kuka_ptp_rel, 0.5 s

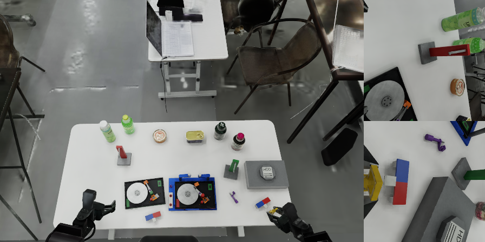R joints -15 -58 57 -48 -52 -22 33, 357 -478 43, 57 41 -71, 58 -81 0, 36. L joints 24 33 10 -121 30 41 -4, 381 321 154, 72 -17 -67, -23 -97 0, 105. Camera 70 -49 1437, 49 2 -87, 3 -100 0

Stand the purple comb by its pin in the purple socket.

R: PTP_REL {A1 3.51, A2 -5.46, A3 -0.26, A4 -6.27, A5 -2.40, A6 -0.58, A7 -1.48}
R: GRIP(36.6)
